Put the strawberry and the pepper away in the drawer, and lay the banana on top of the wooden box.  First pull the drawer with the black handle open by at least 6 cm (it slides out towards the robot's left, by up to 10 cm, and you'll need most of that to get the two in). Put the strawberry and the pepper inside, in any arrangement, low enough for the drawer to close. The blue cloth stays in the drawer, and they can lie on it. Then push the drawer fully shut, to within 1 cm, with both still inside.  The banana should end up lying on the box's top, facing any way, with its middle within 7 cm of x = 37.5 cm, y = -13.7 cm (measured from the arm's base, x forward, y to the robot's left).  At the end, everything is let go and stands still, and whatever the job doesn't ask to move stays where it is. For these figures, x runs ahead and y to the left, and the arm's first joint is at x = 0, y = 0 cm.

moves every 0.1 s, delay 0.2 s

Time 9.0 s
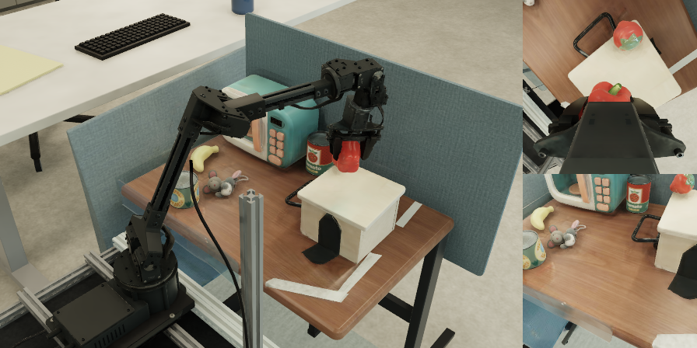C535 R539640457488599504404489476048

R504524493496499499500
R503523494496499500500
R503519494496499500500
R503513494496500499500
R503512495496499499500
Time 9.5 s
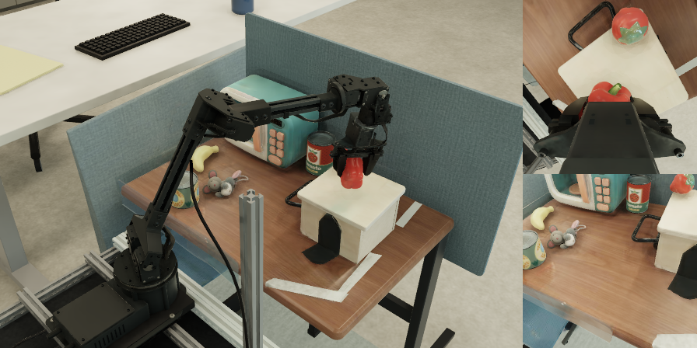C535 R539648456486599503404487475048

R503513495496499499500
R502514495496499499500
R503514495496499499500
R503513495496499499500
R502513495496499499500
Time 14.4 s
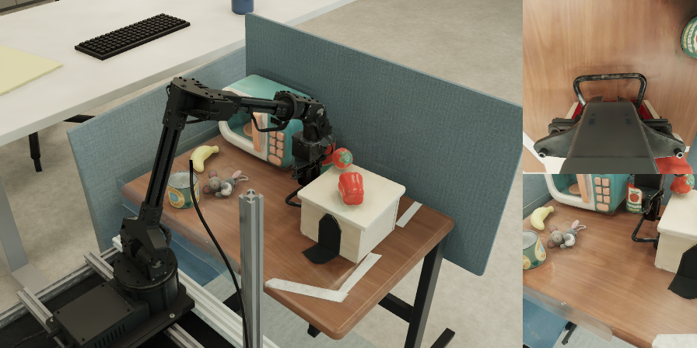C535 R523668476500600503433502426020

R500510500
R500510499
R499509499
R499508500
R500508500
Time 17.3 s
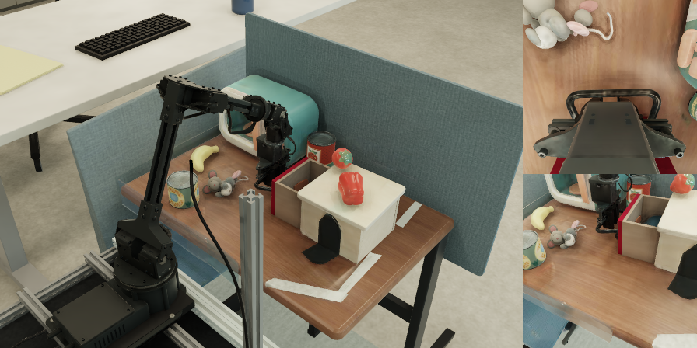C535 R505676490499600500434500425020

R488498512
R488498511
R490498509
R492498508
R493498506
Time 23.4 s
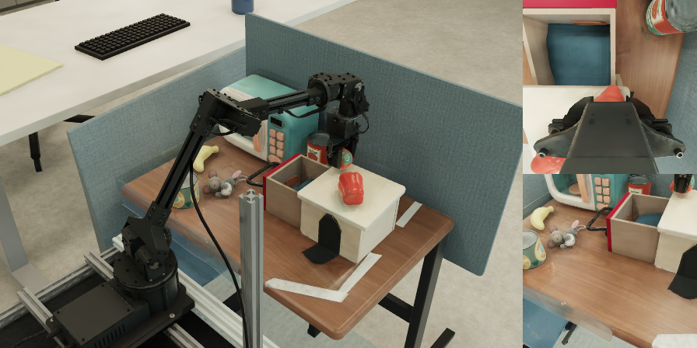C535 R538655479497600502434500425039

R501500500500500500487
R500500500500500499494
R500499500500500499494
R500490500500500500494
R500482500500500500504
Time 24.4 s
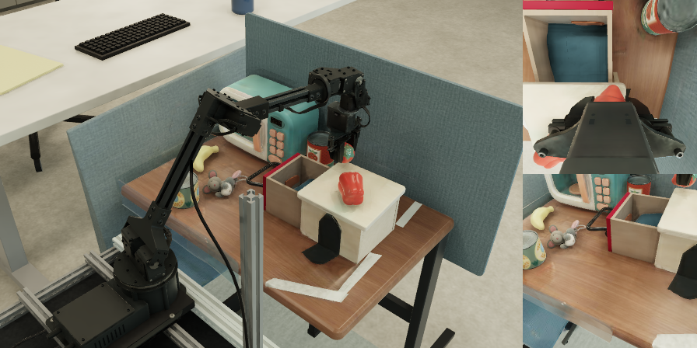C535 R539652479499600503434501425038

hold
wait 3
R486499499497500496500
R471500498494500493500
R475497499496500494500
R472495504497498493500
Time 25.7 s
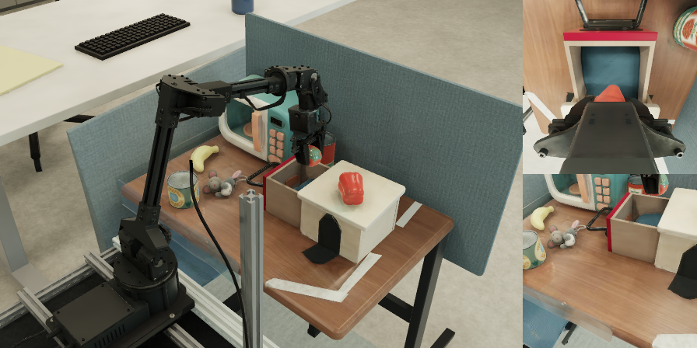C535 R522653476511599488433499426038

R496529502496499494500
R498520500497499496500
R500518499497499497500
R501521499497500497500
R501520498497500498500
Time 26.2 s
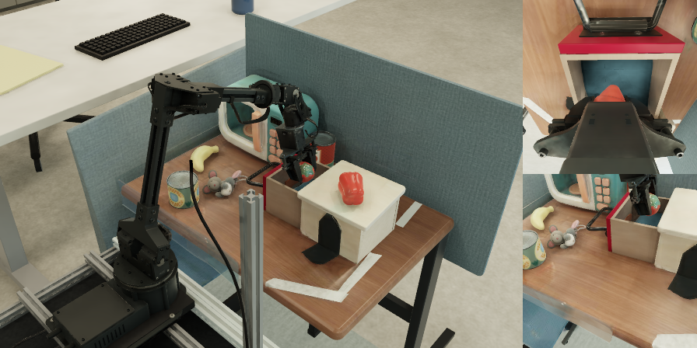C535 R520662474522596482433502426038

R503514496
R505510495
R506508493
R504507496
R505506495
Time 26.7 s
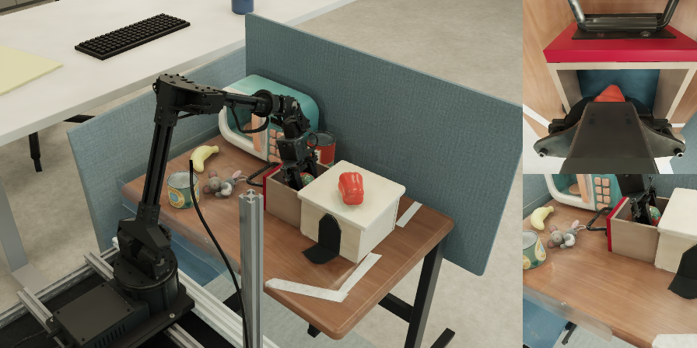C535 R521666473524595481433501425038

R506505495
R506505494
R506505493
R506505494
R504505496
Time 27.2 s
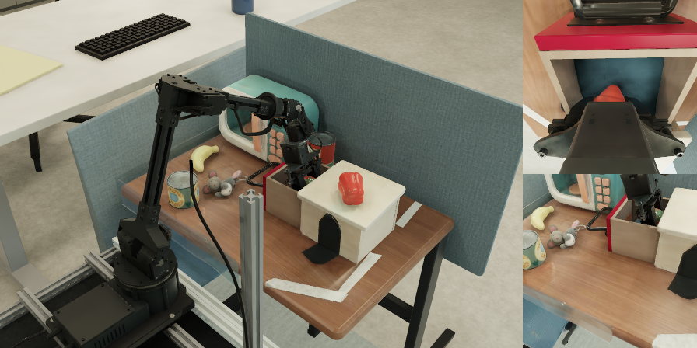C535 R523667471524595481433501426038

R502504498
R501504499
R501505499
R501505499
R501504499
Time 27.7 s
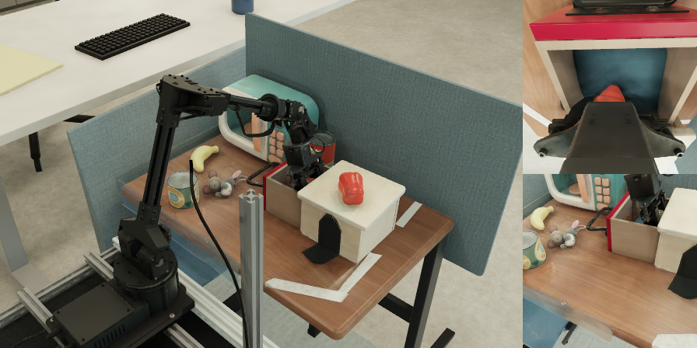C535 R524667471524595480433502426038

R500503499
R500502499
hold
hold
hold
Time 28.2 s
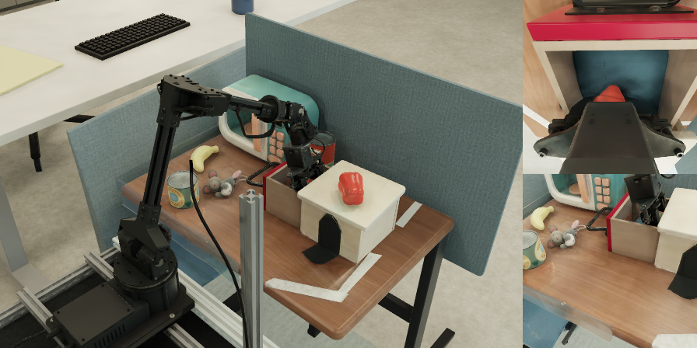C535 R524668471524595480433501425038

hold
hold
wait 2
R500500500500500499514
R500500500500500499509
hold
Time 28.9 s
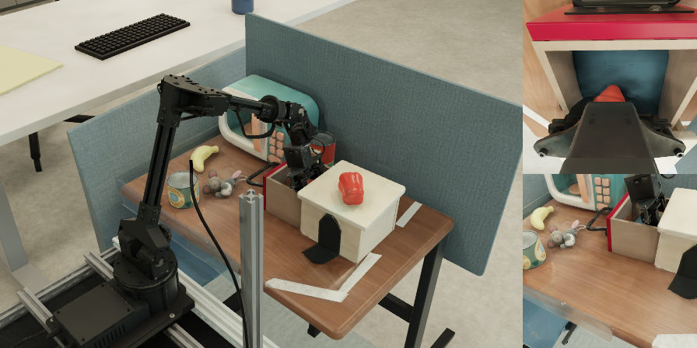C535 R524668471525595480434502425045

hold
hold
hold
R496488504
R492476509
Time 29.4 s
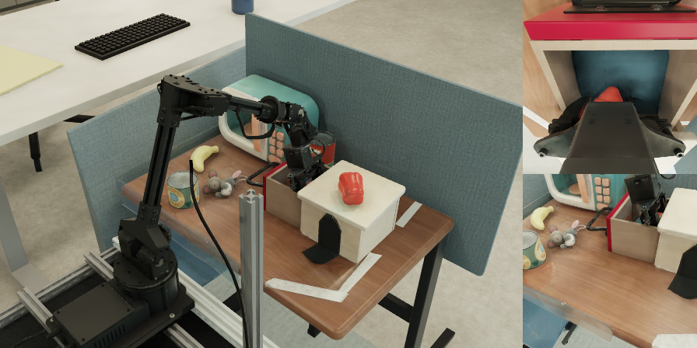C535 R524668471525595480434502425047

R490469512
R488467514
R486468516506506500500
R485471516510512502500
R496470505512515503509
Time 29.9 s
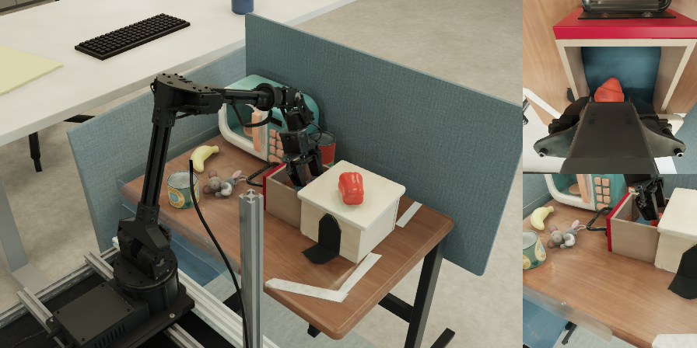C535 R522658473524594477432500427047

R505470495514516505509
R511473489514517505506
R516475483513520506500
R517481482512520506500
R519486482512519506500
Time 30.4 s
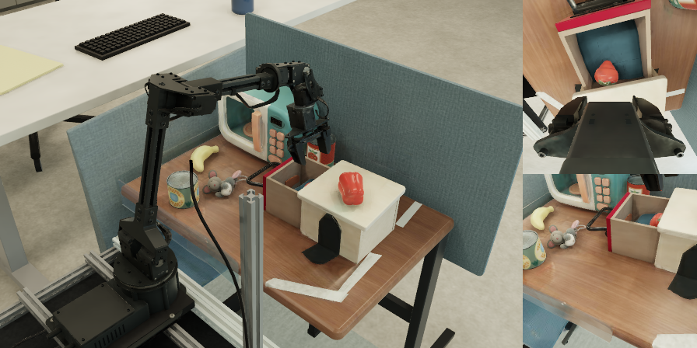C535 R525645469516598485416506446055

R518492482511518507500
R517498485510516506500
R514501489509513505500
R506502496507507505500
R504501498506506504500
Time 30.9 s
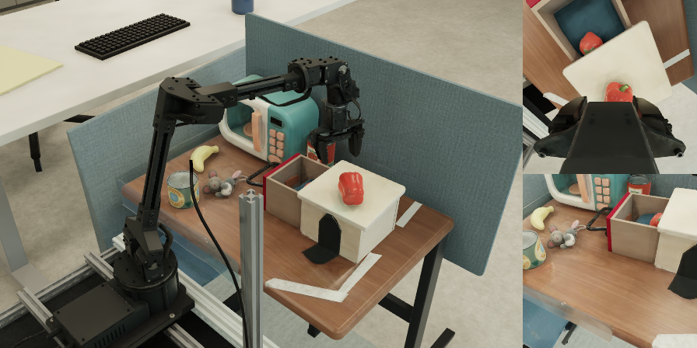C535 R536641457509599493404507472055

R504500499507507504500
R504500499507507504500
R504500500507506504500
R503500501507505504500
R502500502506505504500
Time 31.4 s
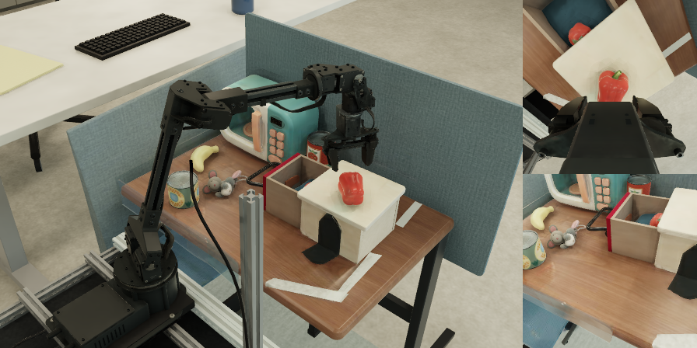C535 R539641454506600496402505479055

R502500502506505503500
R502500502506504503500
R501499504506503503500
R499499506506502503500
R497499508505501502500
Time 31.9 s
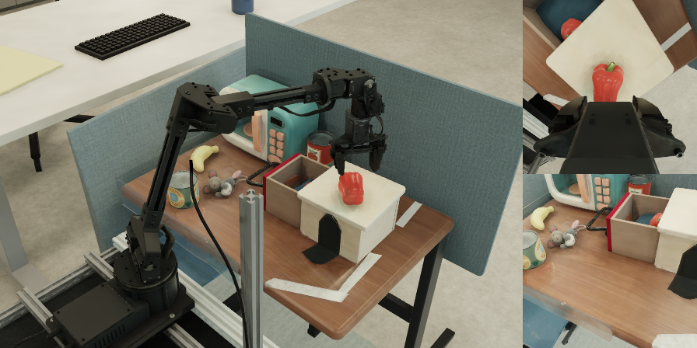C535 R541642451504600497401503485055

R496499508505501502500
R497498508505501502500
R497498508505501502500
R498499505504501501500
R499499503
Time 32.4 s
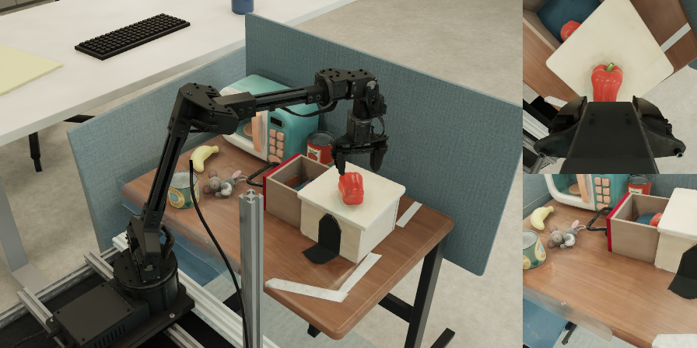C535 R541642452503600500401503486055

R499500502
hold
hold
hold
hold
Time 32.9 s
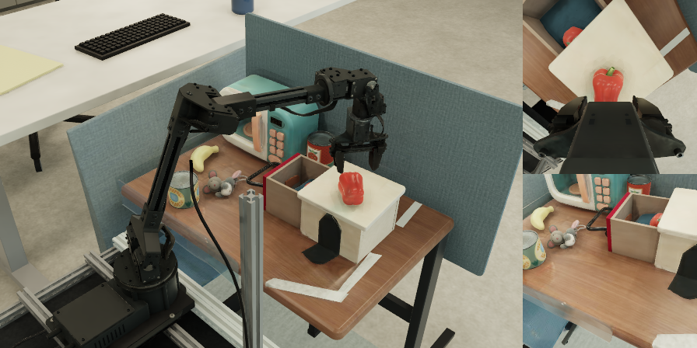C535 R540642453502600501401502486055

R499509505
R497519508
R497525506
R498525502
R499518502
R499513502
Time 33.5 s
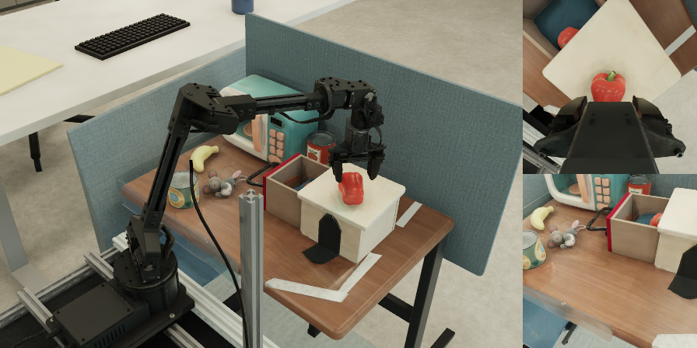C535 R540649453502600502401502489055

R499514503
R499510502500499501494
R499505502499499501494
R499502502499499500487
R499501502500499500487
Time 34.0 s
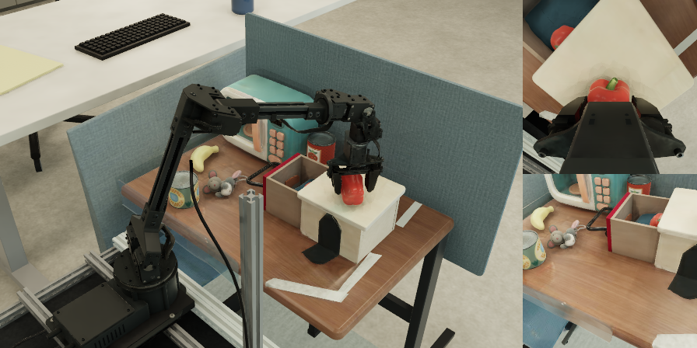C535 R540654453501600501401501489048

R500502502500499500487
R500502501500499500487
R499501501500499500487
R499501501500500500494
R500501501500500500494
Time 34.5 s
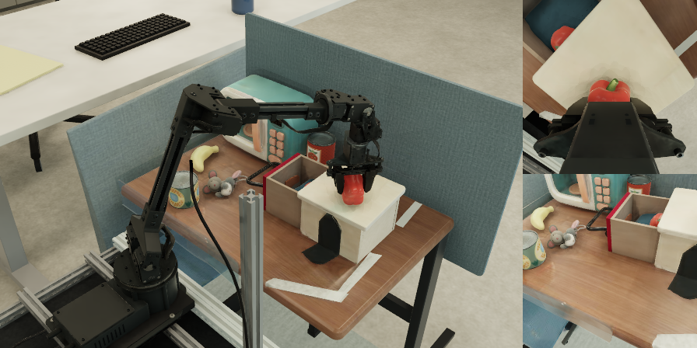C535 R540654453501600501401501489043

R499490501500499500494
R499479500500500500504
R500483500
R500491500
R499496499
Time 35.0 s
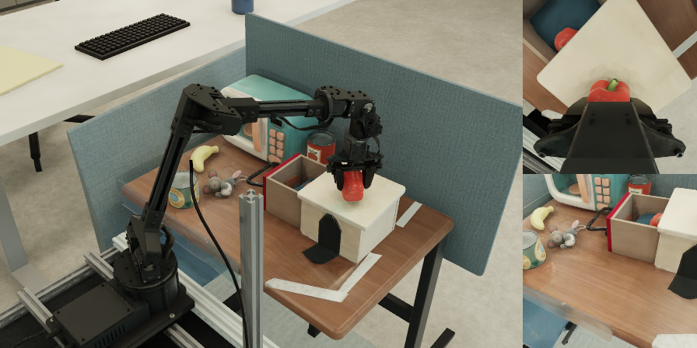C535 R540651454501600501401501488043

R500496499
R500496499
R500496499
R500497499
R500498499
R500498499
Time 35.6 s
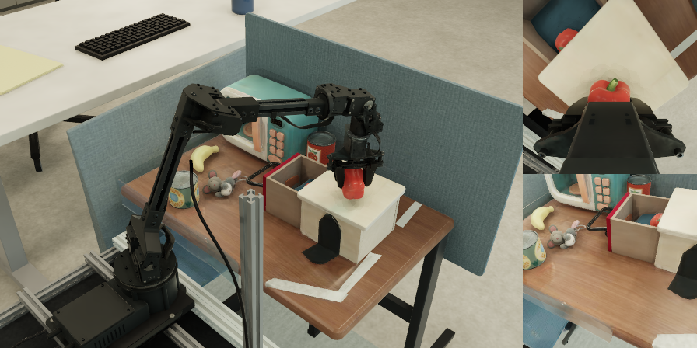C535 R540651454500600501401500488043

hold
R494500507499492499500
R488500514499484499500
R485500520499480498500
R484502519498480498500
R484501518498480498500
R486501518497479498500
R486502518497479497500
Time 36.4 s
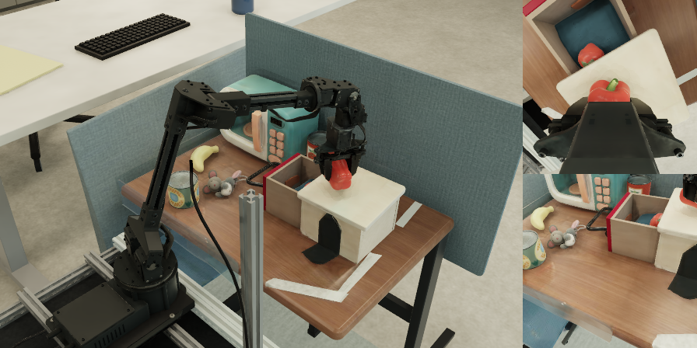C535 R532651464499600501409499458043

R486502517497479497500
R487502517497479497500
R488501516496480497500
R487502516496479497500
R488502515495479496500
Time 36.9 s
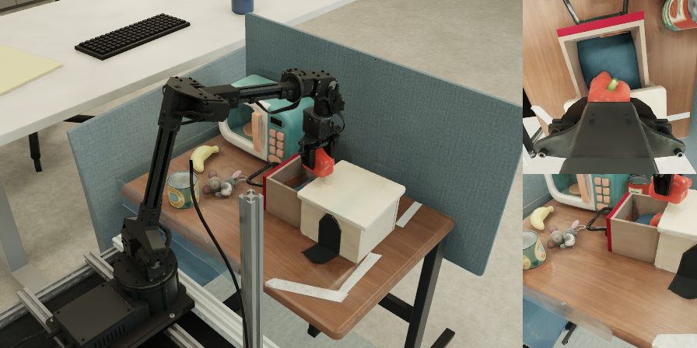C535 R524651475499600501428500431043

R491507511495482496500
R494513508495485496500
R499521502496491496500
R502527498496496497500
R504518495496497497500
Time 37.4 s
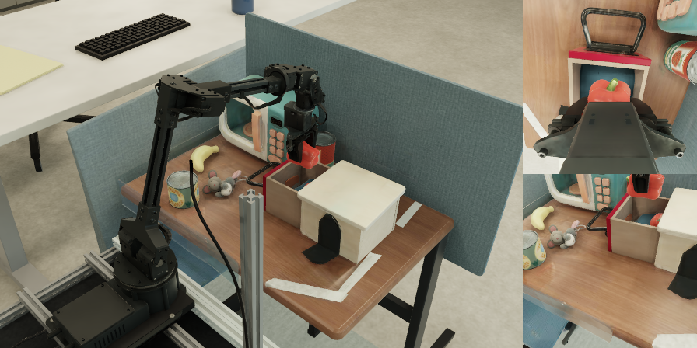C535 R519654481501600501443502418043

R505518495496497497500
R505520496496497497500
R504521495496497498500
R504518495496497497500
R503515495496497497500
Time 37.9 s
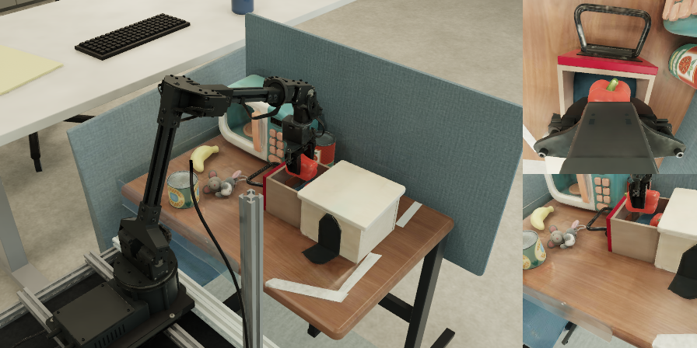C535 R519662481501600501443502418043

R503513496496497498500
R503510496496497498500
R503513496496497497500
R502515496496497498500
R501517495495496499500
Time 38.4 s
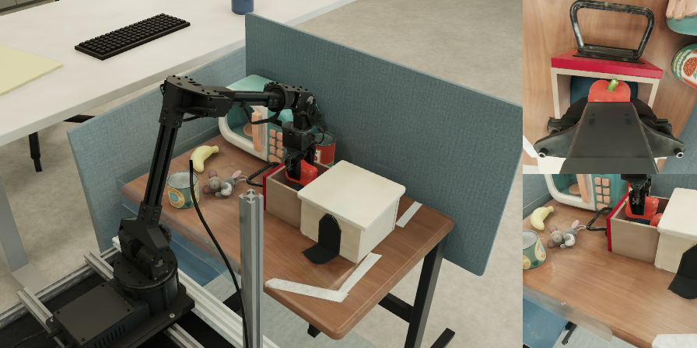C535 R520663482503600503443504418043

R500518496495497499500
R499516496495497499500
R500510497496496499500
R501505497497497498500
R501504498497497498500
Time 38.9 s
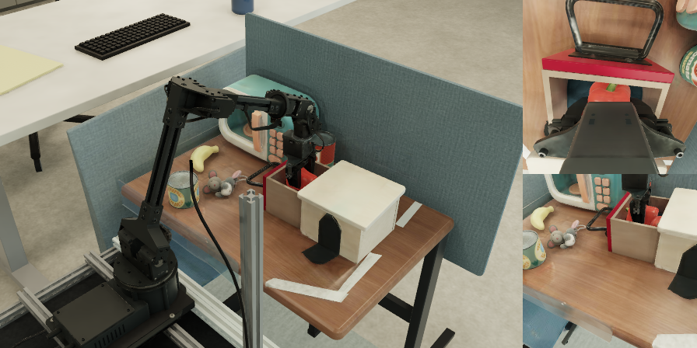C535 R520668481502600500443501418043

R501505498497496498500
R501505498497496498500
R501504498498498498500
R501503498
R500502499
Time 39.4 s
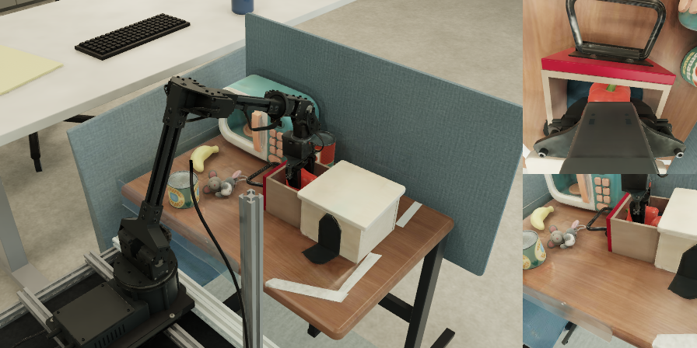C535 R520668481504600499445501417043

hold
hold
R501501499499500500514
R500501499499500500509
hold
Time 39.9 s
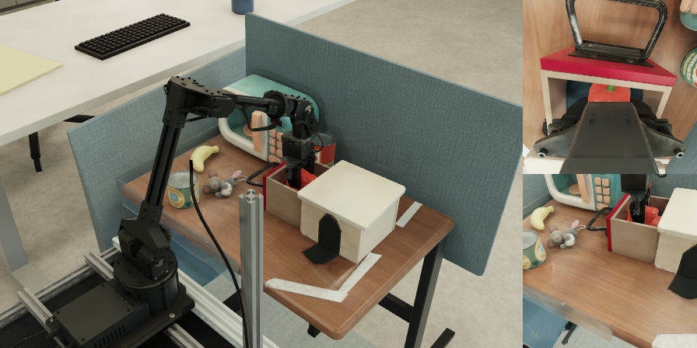C535 R519669481504600498445500416050

R502497500
R502497500
R501498500
R501482500
R501467499
R498465501
